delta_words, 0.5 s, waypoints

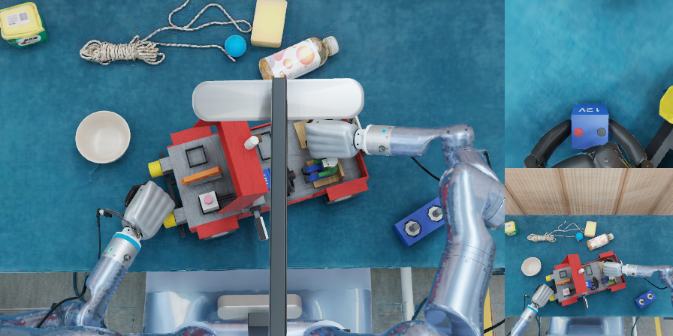R 158 1272 401, 16 96 21, -96 20 -18, 6, tips -26 101 103, -49 107 128, -53 87 95, -55 85 65, -70 83 53. L -228 1319 253, -13 98 12, 69 0 72, 31, tips 22 99 117, 44 120 138, 38 76 82, 48 75 63, 62 70 51. Camera 1346, 0 97 25, 100 0 0

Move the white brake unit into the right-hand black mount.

R close 6t500500500i500500500 L right 1 tipaway 0 open 11t500499501i500503501
